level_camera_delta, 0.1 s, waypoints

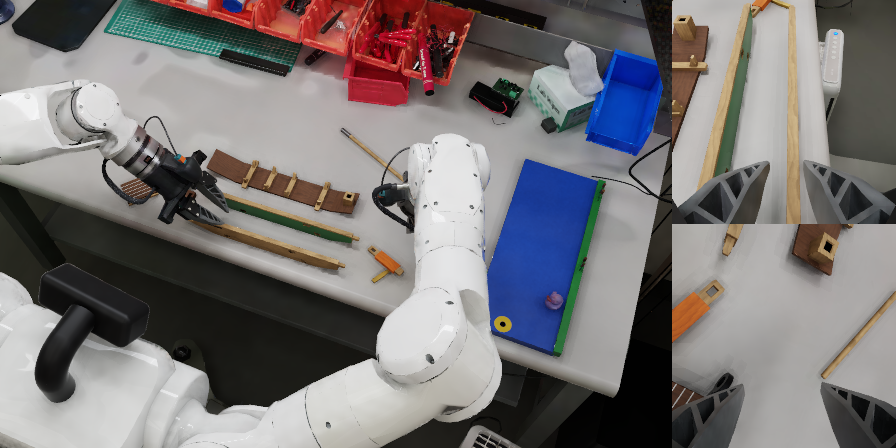R 138 1080 670, -8 93 36, -6 -37 93, 46. L -212 1118 678, 66 71 -24, -34 0 -94, 20. Camera 1181, 0 86 51, 100 0 0

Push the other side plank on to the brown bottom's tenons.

R500501500500500500499 L496502497500501498501
